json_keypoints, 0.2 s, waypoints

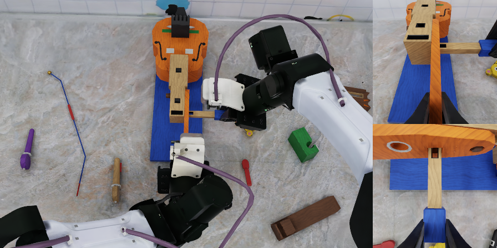R 408 -85 115, 16 48 -86, 99 -2 17, 19. L 331 -5 109, 94 -1 -34, -1 -100 0, 10. Camera 1 8 841, 47 -2 -88, 1 -100 2
{"right": {"points": [388.7, -143.1, 217.9, 388.9, -84.9, 111.2, 426.8, -85.7, 117.8]}, "left": {"points": [218.4, -3.8, 150.0, 331.0, -19.8, 108.8, 331.3, 10.4, 108.9]}}

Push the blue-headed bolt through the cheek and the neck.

{"right": {"points": [388.7, -143.1, 217.9, 398.0, -85.1, 112.8, 417.7, -85.5, 116.2]}, "left": {"points": [218.4, -3.6, 150.3, 330.9, -26.5, 109.1, 331.3, 17.6, 109.3]}}
